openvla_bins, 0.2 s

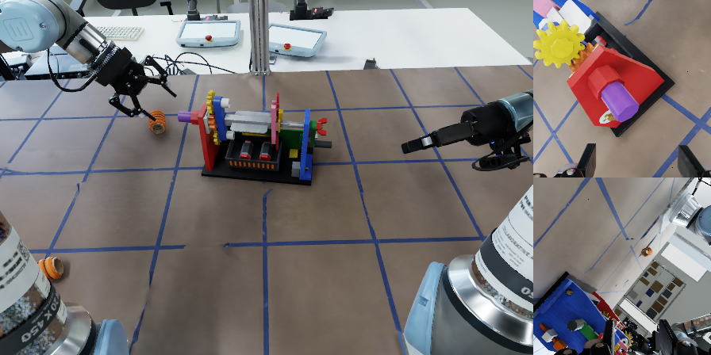R 293 -63 620, -94 29 17, -17 1 -99, 43. L -251 -173 743, 61 52 59, -64 77 -3, 71. Camera 612, -2 -65 -76

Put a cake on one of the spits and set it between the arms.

160 144 104 153 129 92 123 123 128 136 172 147 174 209
